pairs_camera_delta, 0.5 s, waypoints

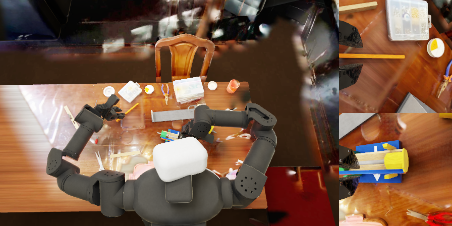R 54 159 1226, -26 32 91, -26 89 -38, 12. L -306 -3 1339, 37 -3 93, 67 70 -25, 28. Camera 1325, 0 -33 -94

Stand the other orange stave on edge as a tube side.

R: position x=+0 y=+0 z=+0 grip=-1 | L: position x=+17 y=-2 z=+40 rotation rx=+0.1 ry=-0.1 rz=+0.0 grip=-2
